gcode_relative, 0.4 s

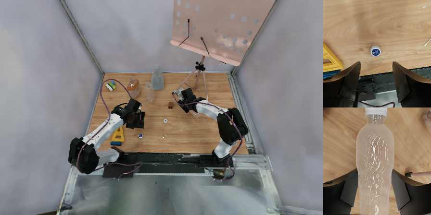R 376 -162 69, 59 4 -80, 57 -73 38, 58. L 196 190 108, 27 -13 -95, -9 -99 11, 59. Camera -146 8 964, 49 3 -87, 1 -100 -3

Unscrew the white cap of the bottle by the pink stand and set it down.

T1 G91 G1 X11.7 Y48.6 Z41.3 A4.5 B-14.7 C17.6 S17.3
T2 G91 G1 X26.7 Y-13.5 Z38.1 A3.8 B-14.8 C-20.8 S68.1
